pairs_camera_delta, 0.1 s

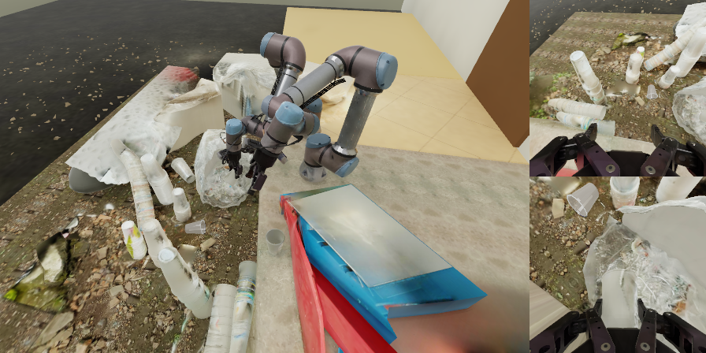R -167 -16 1470, -6 75 66, -55 -58 60, 60. L -56 32 954, -44 74 51, -10 -61 79, 88. Camera 1171, 0 -72 -69

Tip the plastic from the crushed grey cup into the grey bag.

R: position x=-9 y=-19 z=-26 rotation rx=+7.6 ry=+7.9 rz=-8.2 grip=-40 | L: position x=+0 y=+0 z=+0 grip=-1
